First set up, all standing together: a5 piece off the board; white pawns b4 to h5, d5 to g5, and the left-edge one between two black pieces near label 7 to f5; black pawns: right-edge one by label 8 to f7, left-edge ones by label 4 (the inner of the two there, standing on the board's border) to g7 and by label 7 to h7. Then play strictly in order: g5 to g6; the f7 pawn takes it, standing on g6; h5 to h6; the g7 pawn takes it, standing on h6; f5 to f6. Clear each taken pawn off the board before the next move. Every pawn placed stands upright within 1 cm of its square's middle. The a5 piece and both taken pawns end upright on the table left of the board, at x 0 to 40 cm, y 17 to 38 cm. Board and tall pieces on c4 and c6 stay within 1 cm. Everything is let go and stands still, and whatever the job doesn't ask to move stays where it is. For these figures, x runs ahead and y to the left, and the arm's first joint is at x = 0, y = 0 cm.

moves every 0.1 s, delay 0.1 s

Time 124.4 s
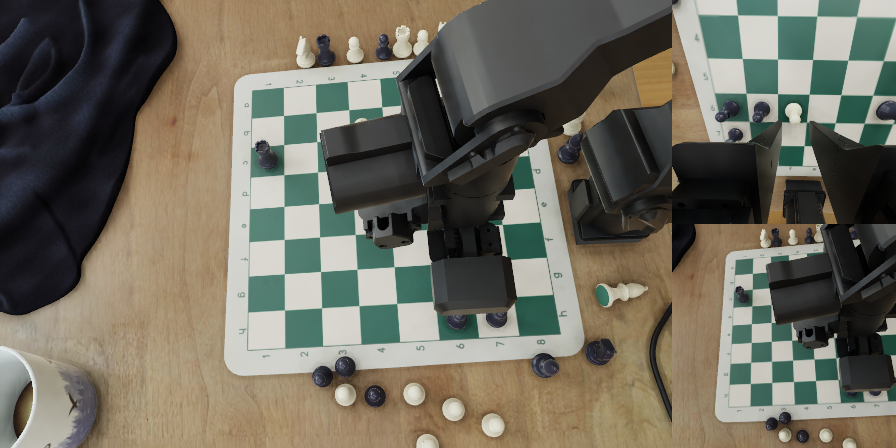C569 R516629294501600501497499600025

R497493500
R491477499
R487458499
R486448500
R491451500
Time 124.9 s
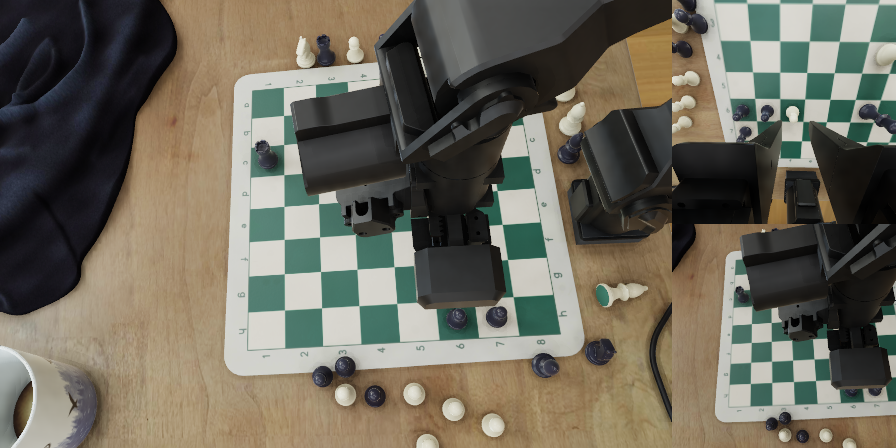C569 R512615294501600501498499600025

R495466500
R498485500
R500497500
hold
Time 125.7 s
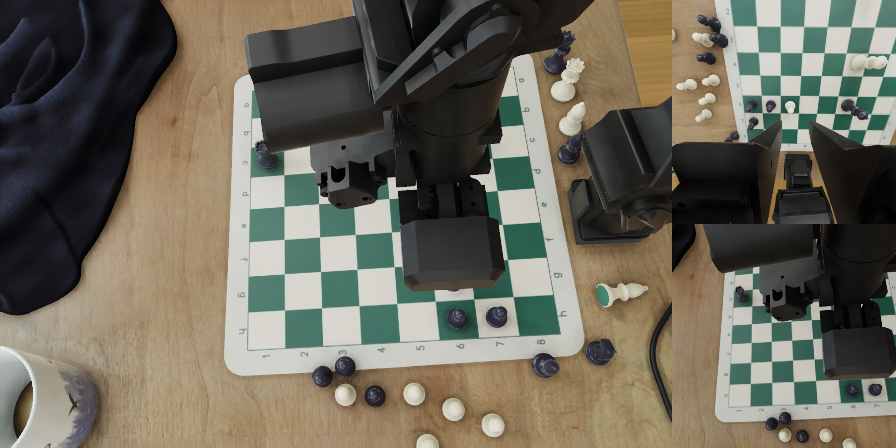C569 R510607294501600501498499600025

hold
hold
hold
hold
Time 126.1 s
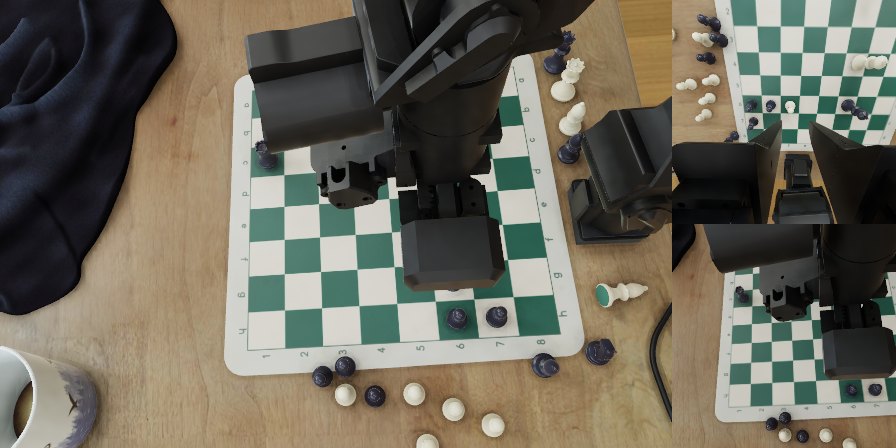C569 R510607294501600501498499600025

hold
hold
hold
hold
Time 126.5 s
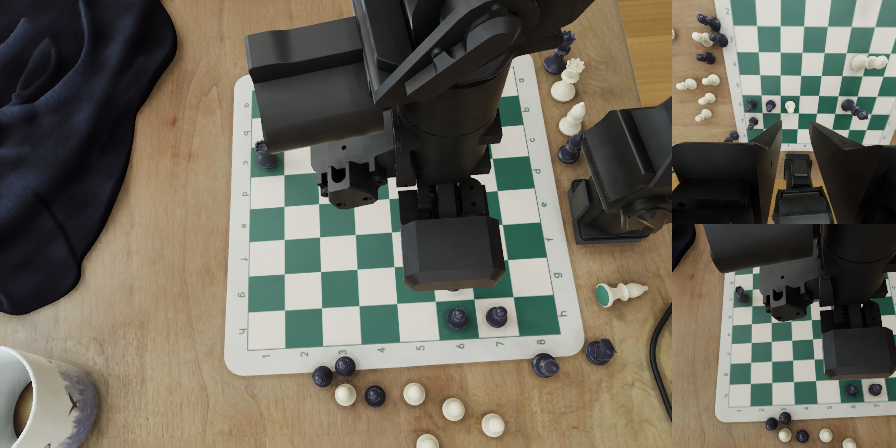C569 R510607294501600501498499600025

done
